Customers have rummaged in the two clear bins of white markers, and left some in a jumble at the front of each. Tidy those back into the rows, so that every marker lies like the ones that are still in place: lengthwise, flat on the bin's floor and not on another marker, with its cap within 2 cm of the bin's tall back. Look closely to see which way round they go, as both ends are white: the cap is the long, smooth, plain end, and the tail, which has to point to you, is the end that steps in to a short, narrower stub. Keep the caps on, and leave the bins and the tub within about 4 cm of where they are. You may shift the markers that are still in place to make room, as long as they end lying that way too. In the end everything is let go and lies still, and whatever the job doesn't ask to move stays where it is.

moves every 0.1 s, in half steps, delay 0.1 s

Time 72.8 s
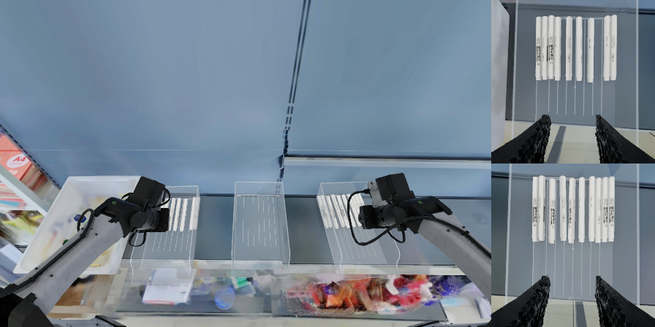C550 R589682343498591540600502502044 L429685346502593538600497504044

done
